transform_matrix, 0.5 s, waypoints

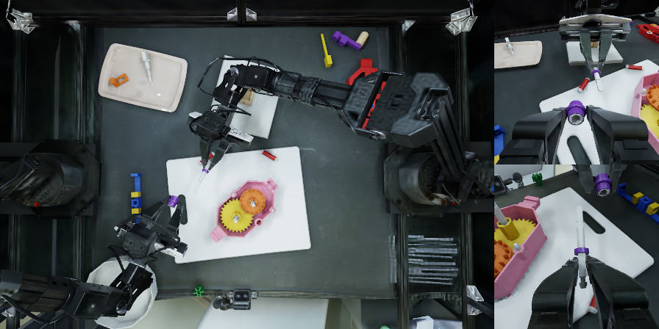R 33 80 76, -86 37 -35, 41 91 -6, 7. L -54 157 97, 81 -35 -48, -38 -92 2, 21. Camera 15 -8 701, 3 -1 -100, 0 -100 1
right matrix: -0.291 0.413 -0.863 0.033 0.198 0.908 0.369 0.080 0.936 -0.064 -0.346 0.076; gripper: 0.007
left matrix: 0.451 -0.385 0.805 -0.054 -0.167 -0.923 -0.347 0.157 0.877 0.023 -0.481 0.097; gripper: 0.021

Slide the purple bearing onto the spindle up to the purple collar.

right matrix: -0.287 0.445 -0.848 0.045 0.174 0.895 0.411 0.089 0.942 -0.029 -0.334 0.076; gripper: 0.000
left matrix: 0.388 -0.445 0.807 -0.058 -0.196 -0.895 -0.400 0.142 0.900 -0.003 -0.435 0.102; gripper: 0.000
